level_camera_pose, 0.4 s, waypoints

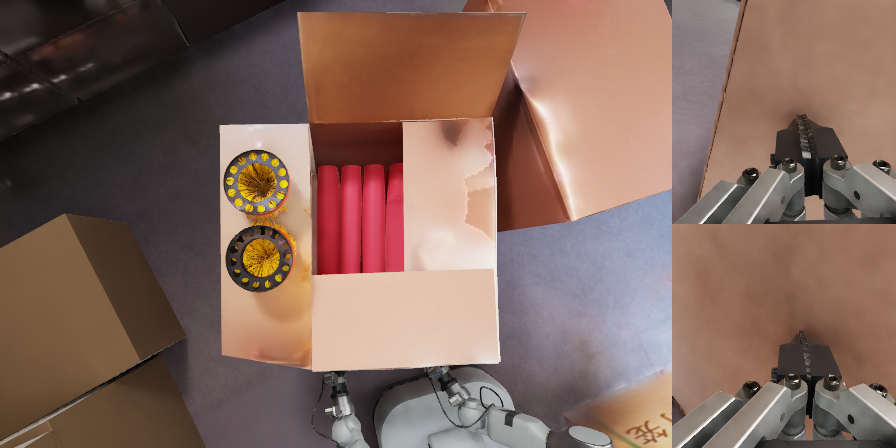R 307 1414 -319, -51 36 78, 72 -33 61, 0. L -15 1413 -329, -16 35 92, 86 -41 31, 0. Camera 1794, 0 100 8, 100 0 0
R577853170449536578572467561000 L496853168484535592586459531000

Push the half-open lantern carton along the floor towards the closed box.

R577853168449535579572467561000 L496853165483535592586459531000
